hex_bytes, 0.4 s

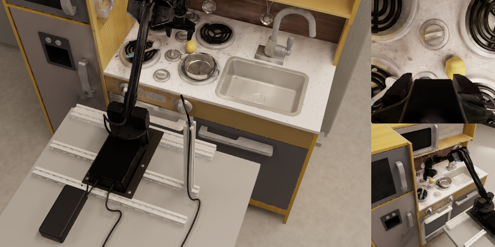R -20 1050 1162, -1 99 13, 98 4 -18, 56. Camera 1186, 0 79 61, 100 0 0

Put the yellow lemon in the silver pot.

8008C18327E484A7E4000
